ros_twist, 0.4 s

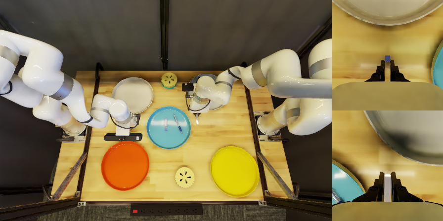R 67 -142 38, -10 -2 -100, 3 -100 2, 10. L -9 236 38, 3 2 -100, 0 -100 -2, 9. Camera -306 39 1015, 37 -1 -93, 0 -100 0

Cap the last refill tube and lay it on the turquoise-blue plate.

right_twist: {linear: {x: 0.031, y: 0.141, z: 0.147}, angular: {x: 0.01, y: 0.01, z: -0.01}}
right_gripper: {position: 0.004}
left_twist: {linear: {x: -0.022, y: -0.181, z: 0.099}, angular: {x: -0.01, y: 0.00, z: 0.00}}
left_gripper: {position: 0.003}
